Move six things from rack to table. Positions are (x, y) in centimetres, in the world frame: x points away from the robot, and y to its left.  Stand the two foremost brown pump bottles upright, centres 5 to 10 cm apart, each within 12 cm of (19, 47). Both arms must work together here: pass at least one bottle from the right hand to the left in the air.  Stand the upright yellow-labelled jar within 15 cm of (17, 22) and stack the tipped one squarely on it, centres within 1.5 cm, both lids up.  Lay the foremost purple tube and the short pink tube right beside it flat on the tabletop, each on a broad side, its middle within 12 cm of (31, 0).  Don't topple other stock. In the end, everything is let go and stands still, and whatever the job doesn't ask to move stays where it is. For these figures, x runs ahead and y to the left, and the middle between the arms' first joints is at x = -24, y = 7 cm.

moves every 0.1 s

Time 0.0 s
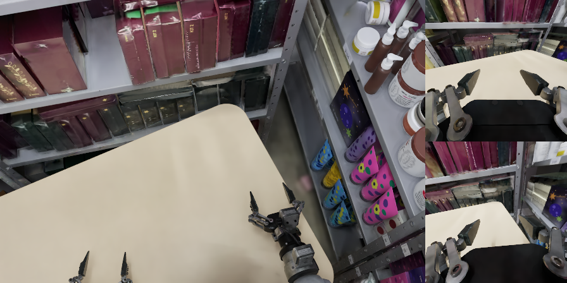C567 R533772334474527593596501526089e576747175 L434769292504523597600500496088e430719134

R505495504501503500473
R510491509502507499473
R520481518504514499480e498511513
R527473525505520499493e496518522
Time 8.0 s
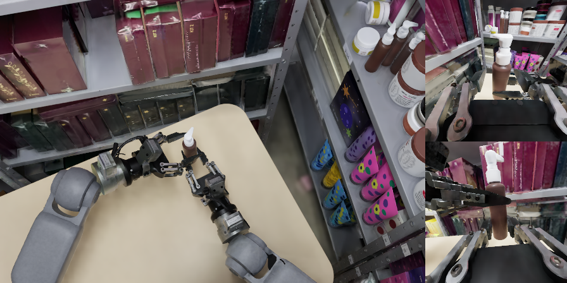C567 R482755354454500589589500546034e588760229 L489745352585525547548499412063e390749237

L494503503
L494504503
L494504503
L496502502
L497501501
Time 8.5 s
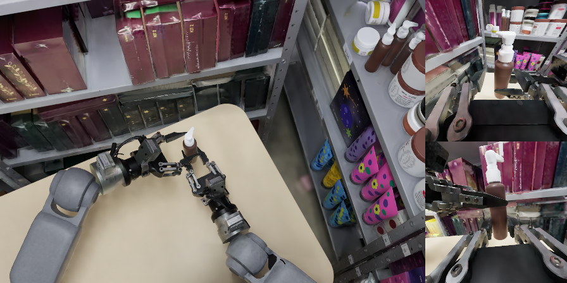C567 R483755354454500589589500546034e588760229 L488746353584525548549499413063e389749237

L498500501
hold
hold
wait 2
L501500499500500501460
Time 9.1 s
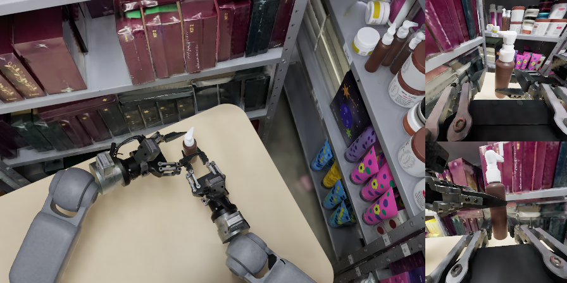C567 R482755354454500589589500546034e588760229 L487746353584526548550500413059e389748237

L501500498500500501460
L502500497501500500460
L500501499501499500465
L499501499500499500467e496497499
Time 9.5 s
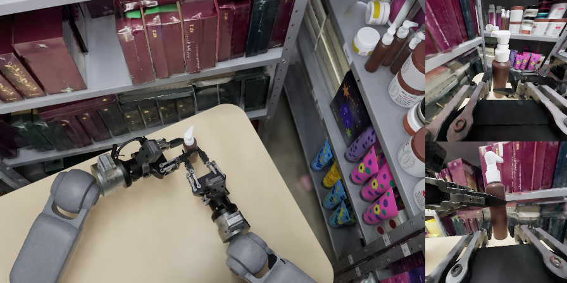C567 R483755354454500589589500546034e588760229 L488746352584525548550500413033e388748236

L499501500500500500467e496496500
L500501500500500501467
hold
hold
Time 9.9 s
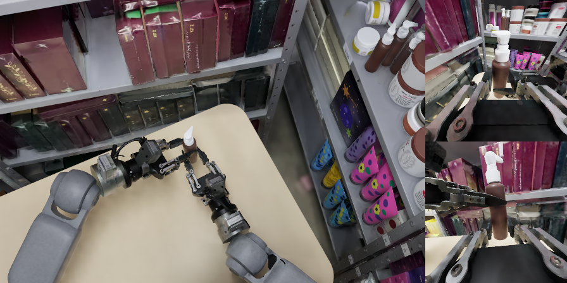C567 R483755354454500589589500546034e588760229 L488746352584526548550500413033e388748236

hold
R499500500500500500529
R499500500500500500529
R500500500500500500525
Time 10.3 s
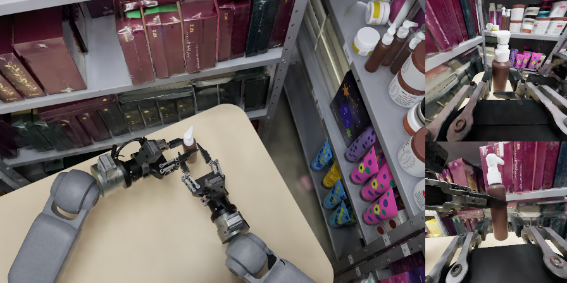C567 R482755354454500589589500546055e588760229 L488746352584526548550500413033e388748236

R501501500500500500510
hold
hold
R501502501
hold
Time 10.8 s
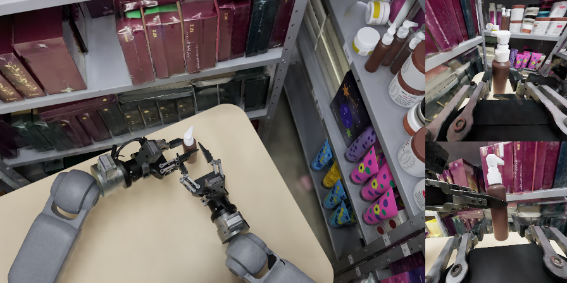C567 R482755354453499588589500547061e588760229 L488746352584526548550500413033e387748236

R502501499
R502500497
R506500490 L499499499
R510499483 L497499498
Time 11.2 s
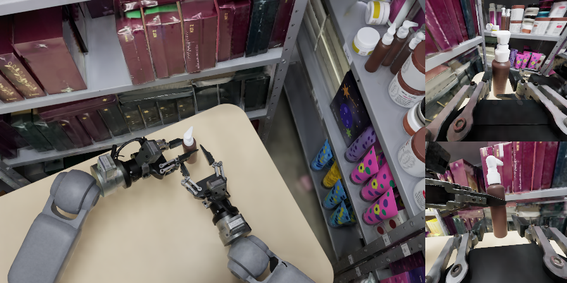C567 R484755351453500588588500547061e590759226 L488746352584526548550500413033e387747236

R522498482500505500500 L488500494
R532495484500508500500 L479501491500498499490e484491483
R543491494500513500500 L462505488500492500490e479490464
R553487505500518500500 L452508485500487501490
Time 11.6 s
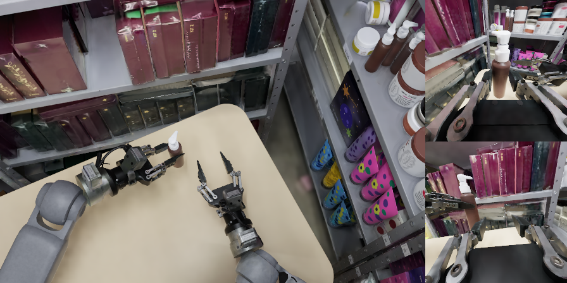C567 R499753348467500594594499533061e593757219 L476747349580526555556501417033e381744226

R559483515500522501500 L441510484499481500490
R562481521500524501500e477511486 L435512485500476500490
R564480524500524501500e470515492 L432514486500473500490
R565480524501525501500 L433515485499473500490
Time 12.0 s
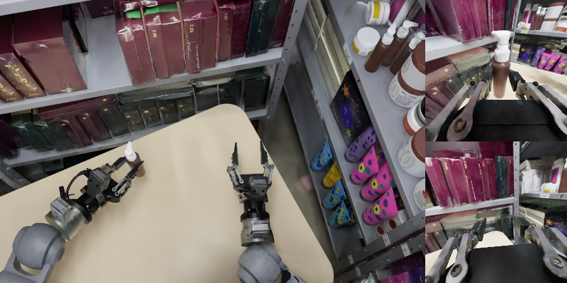C567 R524747356500500600600499500061e585760215 L449752345555525579582501443033e377740201

R565480525501524501500 L431515485499473500490
R563482527501523501500 L430515485500472500490
R564483530501521501500 L430515485500472500490
R562485533501519501500 L431515486499472500490
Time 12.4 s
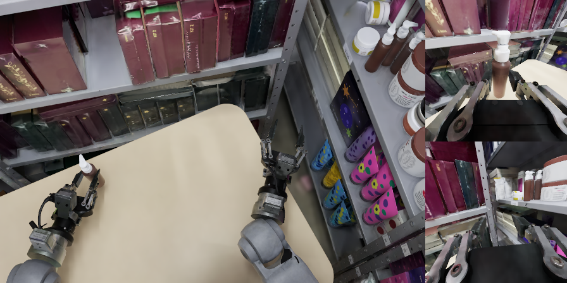C567 R550740367531500595595500469061e575765222 L419757340519525595598501480033e382739182

R563488535500517500500 L430515487499473500490e530513471
R562490537500515500500 L432515487500474500490e532517478
R563490538501514501500e500498542 L435518487500477500490
R562490538501514501500e501495544 L440520488499480500490
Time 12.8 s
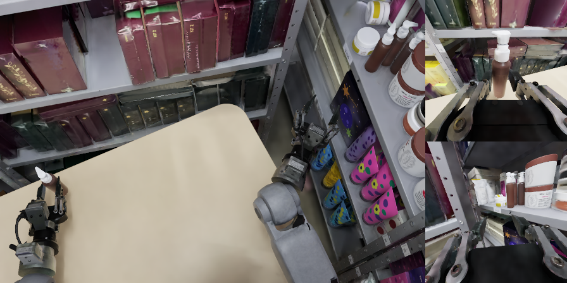C567 R574737381549500587587500451061e572766236 L393763335486525596599500515033e393744173

R556489534501513499500 L447522489499485500490
R549491530500511500500 L456522490500489500490
R534495521500508500500 L467523491499492500490
R524496514500506500500 L476522493499494500490
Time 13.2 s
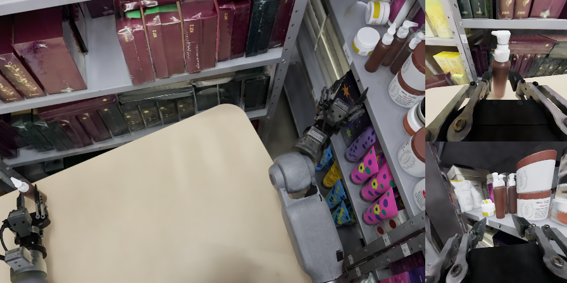C567 R591734391560500580580500440061e572764249 L378771332472526593596499529033e397746172

R511499507 L487517496499497501490
R504499502 L494515498
Re506498501 L499510499
Re507497501 L499507500
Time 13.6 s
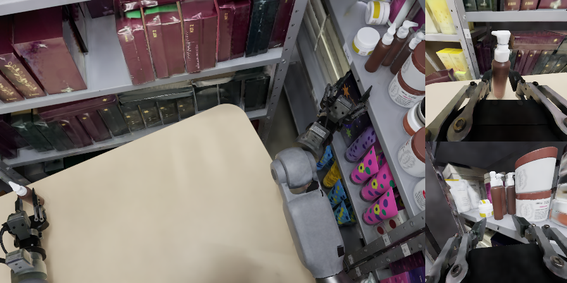C567 R593734392562500578578500438061e572763251 L375776331470526592595500531033e398747172

L500504500
hold
hold
hold
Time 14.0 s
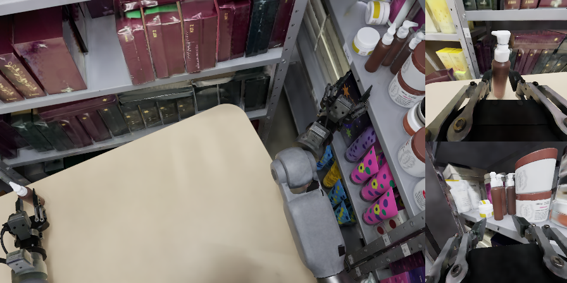C567 R593734392562500578578500438061e573763251 L375776331470526592595500531033e398747172

R503500505 L500500500500500500531
R508500509 L500500500500500500531
R515500518 L500500500500500500528
R521500524 L500501500500500500511
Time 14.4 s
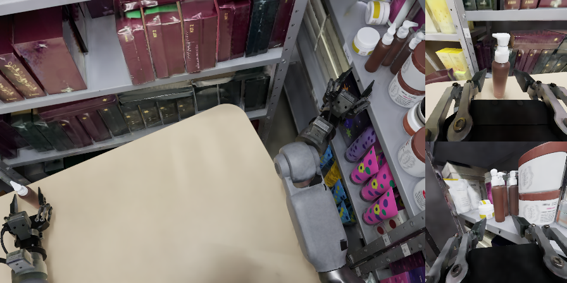C567 R596734398561500579579500439061e574761255 L375776332470526592595501531062e398747172

R525499527 L501499496
R526499528 L503498491
R522499523 L506494482
R517499517 L507491475
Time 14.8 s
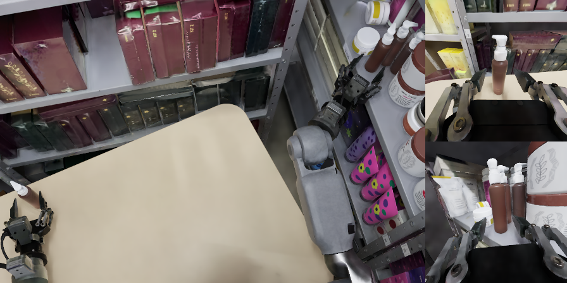C567 R604734407562500579579500438061e576758262 L377774327471526592595500530063e399744168

R511500511 L508490472
R508500507 L508490472
R504500503 L506493478
R502500501 L504495485
